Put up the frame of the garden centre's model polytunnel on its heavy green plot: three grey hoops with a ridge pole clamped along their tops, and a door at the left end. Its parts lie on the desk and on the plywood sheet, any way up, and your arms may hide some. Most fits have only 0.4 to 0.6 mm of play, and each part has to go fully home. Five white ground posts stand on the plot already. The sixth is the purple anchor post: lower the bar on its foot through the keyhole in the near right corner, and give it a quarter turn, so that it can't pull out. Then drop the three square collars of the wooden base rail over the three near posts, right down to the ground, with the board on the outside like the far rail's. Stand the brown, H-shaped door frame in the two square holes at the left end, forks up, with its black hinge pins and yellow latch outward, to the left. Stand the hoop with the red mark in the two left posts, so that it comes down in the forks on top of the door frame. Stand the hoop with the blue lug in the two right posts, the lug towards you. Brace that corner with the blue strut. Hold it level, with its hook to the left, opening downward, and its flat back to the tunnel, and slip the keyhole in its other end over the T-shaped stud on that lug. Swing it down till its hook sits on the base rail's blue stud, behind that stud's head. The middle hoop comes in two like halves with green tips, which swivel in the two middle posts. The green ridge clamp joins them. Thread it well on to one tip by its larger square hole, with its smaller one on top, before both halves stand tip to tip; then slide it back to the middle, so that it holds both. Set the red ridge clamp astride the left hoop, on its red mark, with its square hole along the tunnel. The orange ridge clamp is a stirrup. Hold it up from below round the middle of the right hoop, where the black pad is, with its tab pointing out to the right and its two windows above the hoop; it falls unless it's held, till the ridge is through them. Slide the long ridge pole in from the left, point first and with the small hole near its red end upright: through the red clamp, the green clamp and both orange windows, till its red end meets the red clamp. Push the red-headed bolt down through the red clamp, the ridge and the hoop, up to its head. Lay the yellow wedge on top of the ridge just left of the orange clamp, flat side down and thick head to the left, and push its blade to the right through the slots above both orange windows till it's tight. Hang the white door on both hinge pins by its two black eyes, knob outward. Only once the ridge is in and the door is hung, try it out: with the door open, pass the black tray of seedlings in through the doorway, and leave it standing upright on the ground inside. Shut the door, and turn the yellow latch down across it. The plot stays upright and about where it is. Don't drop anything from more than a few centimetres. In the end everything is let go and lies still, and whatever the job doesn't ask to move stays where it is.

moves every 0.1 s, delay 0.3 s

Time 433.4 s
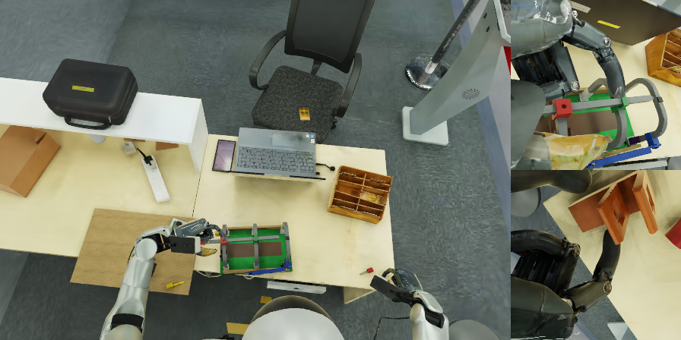C563 R620826303463593506514500599028e615768220 L473760321574545451446497416036e408765262

R500500500500500500483
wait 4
R500478500
R500455500
R502468500
R501492498
R500501498
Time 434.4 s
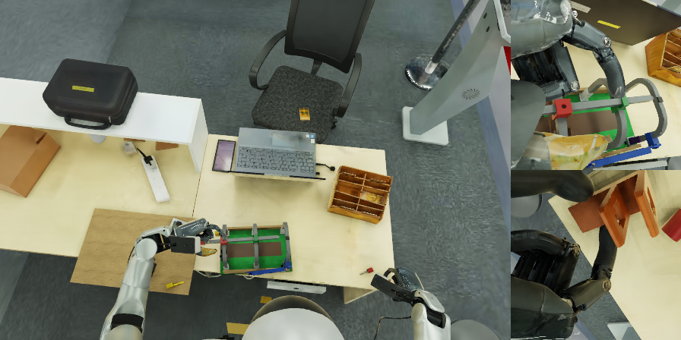C563 R619820303462592505514500599021e616768218 L473760321574545451446497416036e408765262

hold
hold
hold
R487498506499499500490 L491507503500495500492
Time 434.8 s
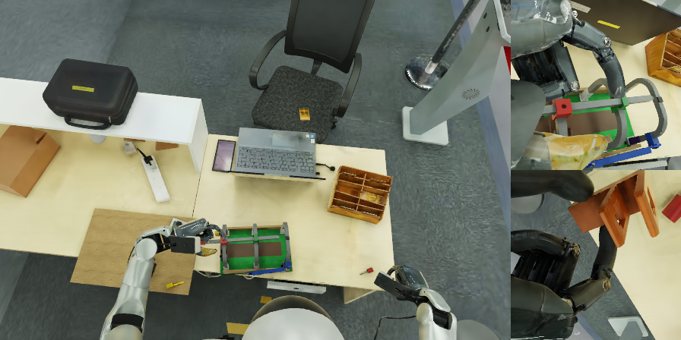C563 R620815303463593506514499599021e617767216 L473760321574545451446497416036e408765262

R473496512500498500490 L482513505501490501492
R466495516501497500490 L478518504501488501500
R467495516501497500490 L478518503500488501500
R467494517501497501490 L478519503500488501500
R467495517 L478518504501488501500
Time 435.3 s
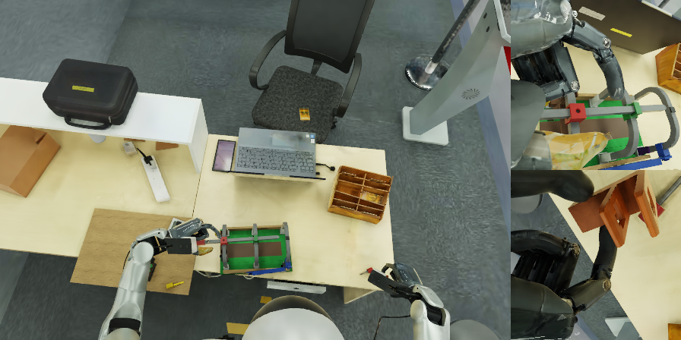C563 R613815306463593504512500599021e615768218 L468762323579546459454499411033e406766258

R467495517501497501490 L479518504500488501500
R466494516501497501490 L479518503500488501500
R467494516501497500490 L479518503500488501500e494500482
R467494517501497500490 L479519503500488501500e495500483
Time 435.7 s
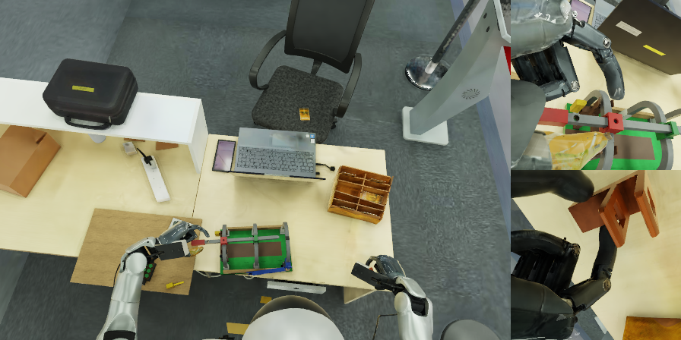C563 R600813312462593503509500600021e609772223 L459769326584548475471500404033e404767250

R467494517 L478519503501489501500
R467494517501498501490 L478518504501489501500
R466494516501497501490 L487520504500489500500
R467495516501497500490 L495522503500490500500
